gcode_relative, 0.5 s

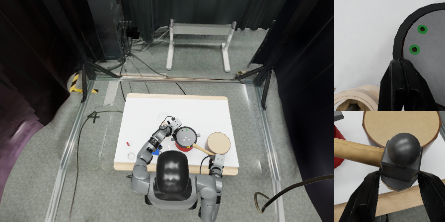R 174 -251 154, 75 -18 -64, -24 -97 0, 41. L 376 -36 127, 41 -58 -71, -83 -56 -3, 0. Camera -124 22 1224, 50 1 -87, 2 -100 0

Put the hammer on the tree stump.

T1 G91 G1 X44.2 Y-25.8 Z0.0 A0.2 B-0.8 C-13.2 S0.0
T2 G91 G1 X-0.6 Y-0.9 Z0.2
